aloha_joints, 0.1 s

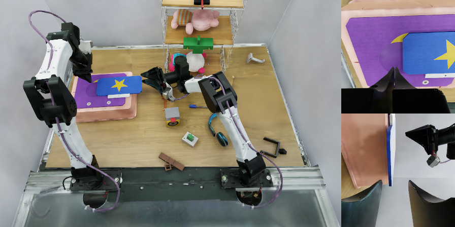R joints 28 151 100 47 -79 -94, 450 117 103, -29 96 -1, -1 0 100, 44. L joints 6 117 111 -68 1 4, 420 356 150, 28 2 -96, 5 -100 -1, 0. Camera -167 -19 861, 49 2 -87, -1 -100 -2
[0.106, 2.034, 1.930, -1.180, 0.013, 0.078, 0.00, 0.493, 2.627, 1.754, 0.817, -1.376, -1.645, 0.54]

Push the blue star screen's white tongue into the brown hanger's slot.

[0.106, 2.039, 1.927, -1.176, 0.014, 0.079, 0.00, 0.511, 2.664, 1.797, 0.808, -1.339, -1.617, 0.53]
